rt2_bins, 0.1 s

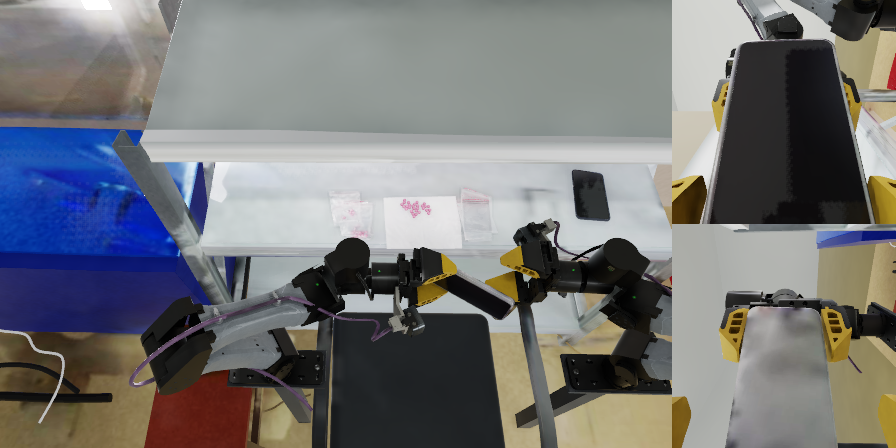R 110 -64 190, 5 100 2, 0 2 -100, 93. L 94 32 191, -1 -100 -2, -1 2 -100, 78. Camera -257 191 993, 50 4 -86, 2 -100 -3

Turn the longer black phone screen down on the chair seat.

0 128 128 127 127 129 128 0 128 128 128 128 128 128 154
